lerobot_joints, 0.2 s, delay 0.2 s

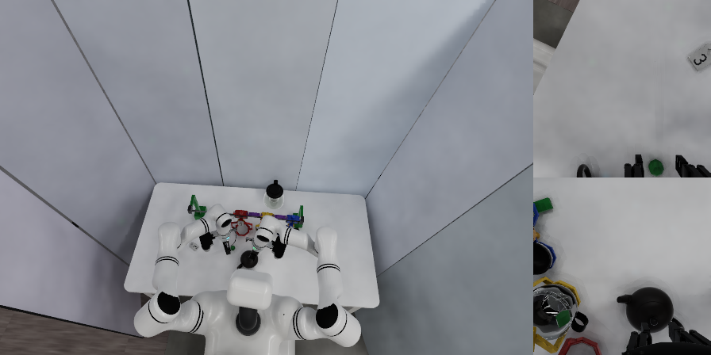R joints 75 104 -141 -72 71 71 -179, 312 16 122, 5 16 -99, -96 28 0, 26. L joints -63 -97 141 57 -72 -74 198, 352 148 66, -2 3 -100, 91 42 -1, 39. Camera -103 -35 1409, 54 1 -84, 6 -100 3
{"right_j1.pos": 74.6, "right_j2.pos": 104.2, "right_j3.pos": -140.6, "right_j4.pos": -72.0, "right_j5.pos": 70.9, "right_j6.pos": 70.6, "right_j7.pos": -179.4, "right_grip.pos": 45, "left_j1.pos": -63.3, "left_j2.pos": -97.4, "left_j3.pos": 141.1, "left_j4.pos": 56.8, "left_j5.pos": -72.2, "left_j6.pos": -73.7, "left_j7.pos": 198.1, "left_grip.pos": 67}

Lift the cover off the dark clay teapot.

{"right_j1.pos": 75.4, "right_j2.pos": 106.1, "right_j3.pos": -140.8, "right_j4.pos": -69.5, "right_j5.pos": 70.4, "right_j6.pos": 69.7, "right_j7.pos": -179.9, "right_grip.pos": 45, "left_j1.pos": -62.7, "left_j2.pos": -97.4, "left_j3.pos": 140.5, "left_j4.pos": 53.0, "left_j5.pos": -73.0, "left_j6.pos": -71.5, "left_j7.pos": 204.5, "left_grip.pos": 69}
